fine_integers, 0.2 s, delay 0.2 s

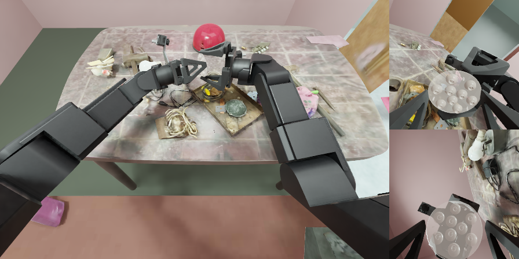R 655 0 165, 28 95 -13, -26 -6 -96, 80. L 652 17 166, 40 -91 -1, -71 -32 63, 69. Base. Camera 219 26 532, 49 0 -87, 1 -100 0
65485,39,16501,-16457,4388,-307,7977,65183,1723,16621,16310,-3958,10096,6876,0,0,0

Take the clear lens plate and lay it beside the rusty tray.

65484,39,16509,-16458,4404,-325,5982,65187,1728,16608,16325,-3950,10089,6849,0,0,2
